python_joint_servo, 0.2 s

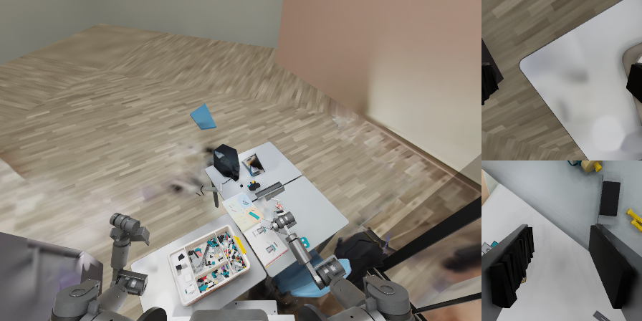R joints 130 -81 -109 -66 -4 88 48, 576 -247 60, 40 -11 -91, -34 -94 -4, 39. L joints 55 72 -86 -106 -14 142 -22, 419 539 212, 1 0 -100, 2 -100 0, 96. Camera -51 -19 1431, 66 -1 -75, -1 -100 1
right.servo_j([2.274, -1.412, -1.907, -1.151, -0.069, 1.542, 0.829])
right.gripper.move(0.039)
left.servo_j([0.965, 1.264, -1.509, -1.856, -0.246, 2.472, -0.384])
left.gripper.move(0.096)

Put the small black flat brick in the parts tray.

right.servo_j([2.230, -1.321, -1.892, -1.203, -0.065, 1.491, 0.769])
right.gripper.move(0.038)
